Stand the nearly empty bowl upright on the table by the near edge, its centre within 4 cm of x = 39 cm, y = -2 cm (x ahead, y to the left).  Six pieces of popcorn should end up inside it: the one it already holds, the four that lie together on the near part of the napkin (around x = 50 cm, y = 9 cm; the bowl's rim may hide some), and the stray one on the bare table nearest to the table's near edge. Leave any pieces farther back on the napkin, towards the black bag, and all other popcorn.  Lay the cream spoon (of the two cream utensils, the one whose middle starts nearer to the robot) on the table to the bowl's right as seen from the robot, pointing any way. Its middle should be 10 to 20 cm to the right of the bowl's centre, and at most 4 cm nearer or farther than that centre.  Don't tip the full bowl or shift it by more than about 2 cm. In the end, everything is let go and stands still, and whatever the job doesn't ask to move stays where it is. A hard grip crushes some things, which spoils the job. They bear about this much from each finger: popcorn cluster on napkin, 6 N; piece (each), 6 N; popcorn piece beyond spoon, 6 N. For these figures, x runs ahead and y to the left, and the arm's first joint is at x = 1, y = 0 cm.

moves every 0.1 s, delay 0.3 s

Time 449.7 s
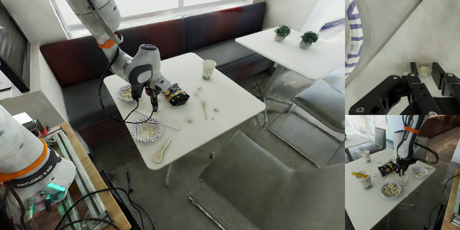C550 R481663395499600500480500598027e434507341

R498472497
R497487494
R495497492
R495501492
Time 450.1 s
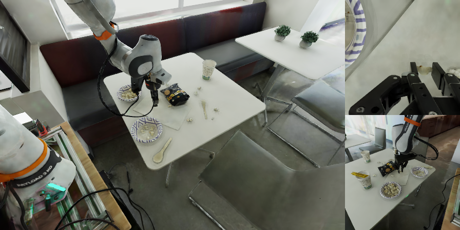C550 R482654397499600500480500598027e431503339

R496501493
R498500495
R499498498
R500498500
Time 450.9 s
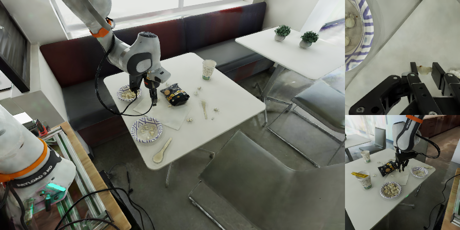C550 R481652395499600499480501598027e430501336

hold
hold
hold
R498499486
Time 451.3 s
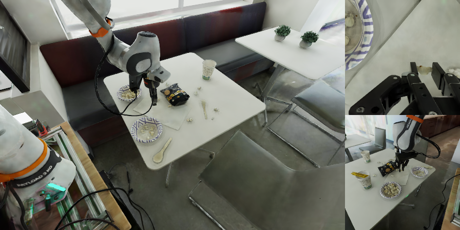C550 R481651395500600500480500598027e430501336

R495497471
R495497471
R493494463
R492493459
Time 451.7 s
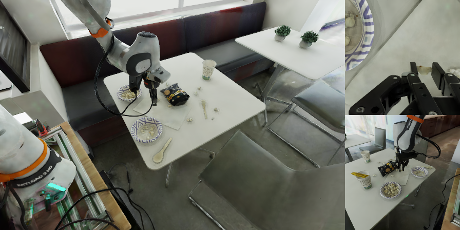C550 R481652393500600499480500598027e430500336

R491492453
R493493464
R493493463
R493494461
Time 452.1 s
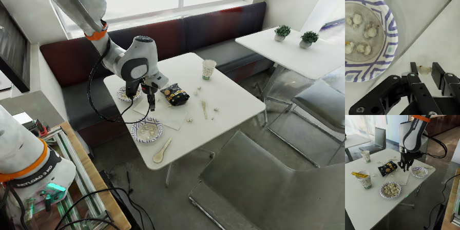C550 R479652383500600499482501598027e428497332

R493495455
R495495465
R495497464
R495499466
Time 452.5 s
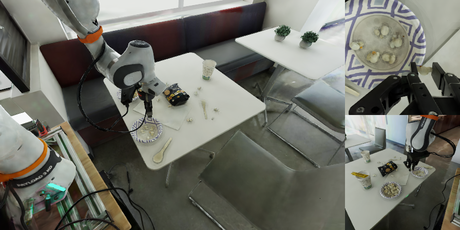C550 R477651370500600499482501598027e427494326

R495501466
R495502468
R497500477
R499503484
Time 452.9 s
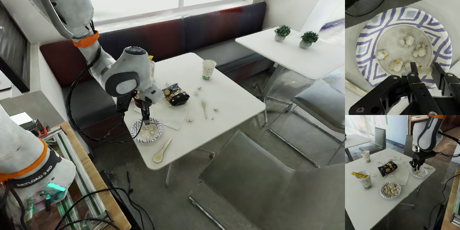C550 R475652361500600499481501598027e426492322

R500505490
R501507492
R501509494
R502510495
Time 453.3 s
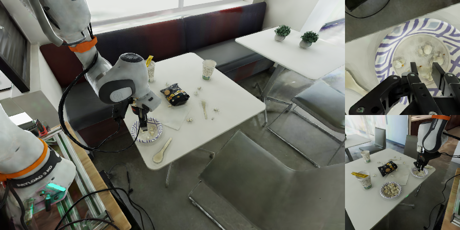C550 R473653354500600499481501598027e426492320

R502512496
R502513496
R502512496
R503510498
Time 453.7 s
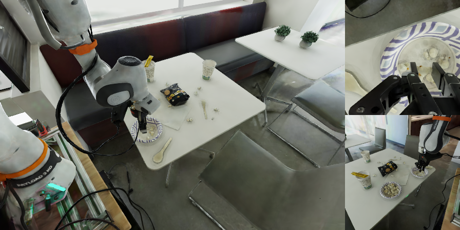C550 R472655352500600499481501598027e427492321

R503507499
R504505500
R504504501
R504503501
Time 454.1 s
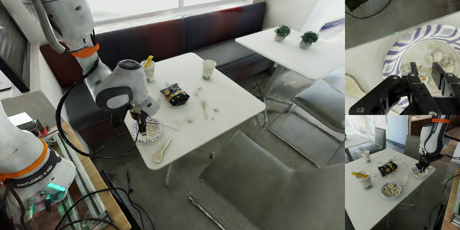C550 R472657351500600499481501598027e429493321

R504503501
R504503501
R504503501
R503502502
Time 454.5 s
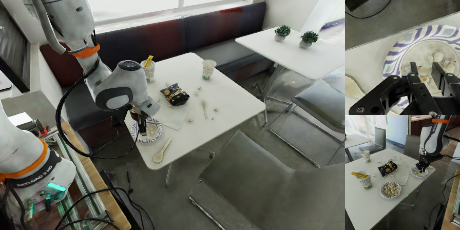C550 R472657350500600499480501598027e429493322

R503502503
R502501502
hold
hold
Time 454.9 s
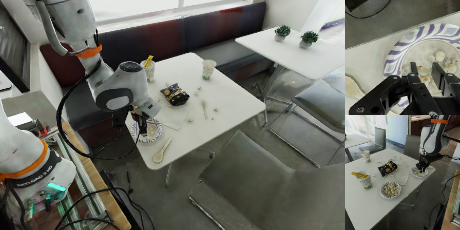C550 R473658350500600500480500598027e430494322

hold
hold
R499499500500500500508
R499499500500500500508
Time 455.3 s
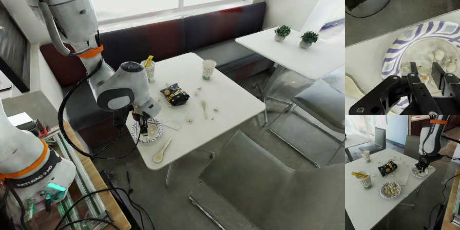C550 R473658351500600500480500598027e431494322

R499499500500500500506
hold
hold
hold
hold
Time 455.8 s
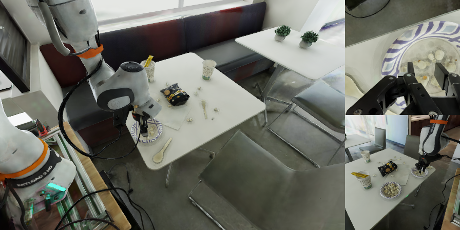C550 R473658351500600500480500598036e430494322

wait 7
R499484500
R499469500
R498449499
R497434497
R495424495
R493420494
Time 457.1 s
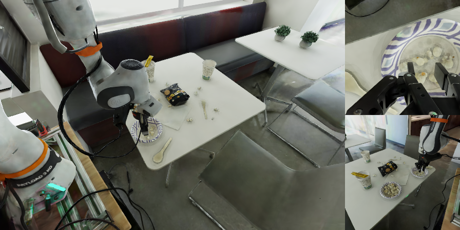C550 R474653352500600500479500598035e426491318

R492422493
R492426492
R494449490
R496471489
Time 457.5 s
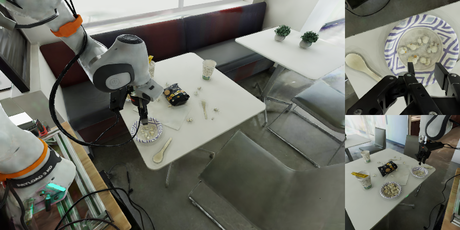C550 R475632353499600501478499598035e412485303

R498489489498502499500
R499500488497502499500
R500503489497502500500
R502502490497502499500
